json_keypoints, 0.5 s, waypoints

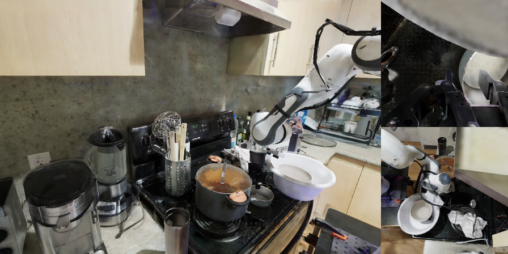R 473 -110 48, -13 14 -98, -76 63 19, 36. Camera 206 675 574, 63 -71 -31, -74 -67 3
{"arm": {"points": [488.5, -126.4, 165.6, 494.2, -127.4, 42.5, 451.9, -92.3, 53.0]}}

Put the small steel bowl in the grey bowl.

{"arm": {"points": [492.1, -127.1, 158.3, 497.4, -131.1, 35.3, 455.3, -95.8, 45.0]}}
